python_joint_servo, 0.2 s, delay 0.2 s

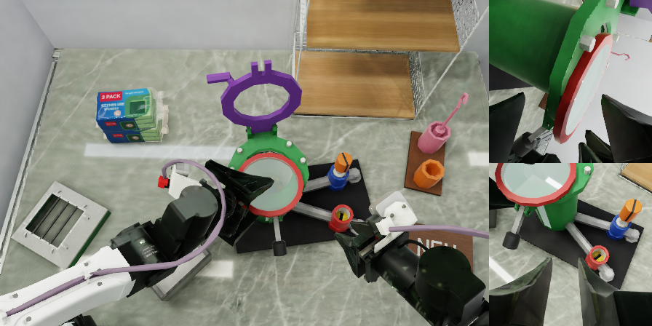R joints 37 31 31 -20 0 0, 203 -149 201, 75 57 -34, 61 -79 0, 29. L joints -49 75 40 5 -10 -97, 270 7 161, 71 -50 -50, 42 -28 86, 85. Camera 6 -4 869, 43 5 -90, 5 -100 -3
right.servo_j([0.641, 0.549, 0.542, -0.350, -0.007, -0.001])
right.gripper.move(0.029)
left.servo_j([-0.850, 1.310, 0.692, 0.081, -0.182, -1.694])
left.gripper.move(0.085)

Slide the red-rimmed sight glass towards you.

right.gripper.move(0.030)
left.servo_j([-0.849, 1.328, 0.627, 0.126, -0.178, -1.698])
